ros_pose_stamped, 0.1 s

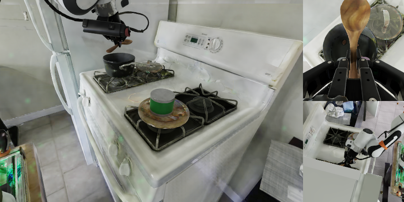R 548 298 203, 40 43 -81, 68 -73 -5, 14. Camera 231 -366 354, 53 66 -53, 80 -60 4
pose: {position: {x: 0.5484, y: 0.2979, z: 0.2026}, orientation: {x: -0.889, y: -0.341, z: -0.275, w: 0.134}}
gripper: {position: 0.0137}

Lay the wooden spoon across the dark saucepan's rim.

pose: {position: {x: 0.5641, y: 0.3010, z: 0.1666}, orientation: {x: -0.880, y: -0.346, z: -0.302, w: 0.119}}
gripper: {position: 0.0004}
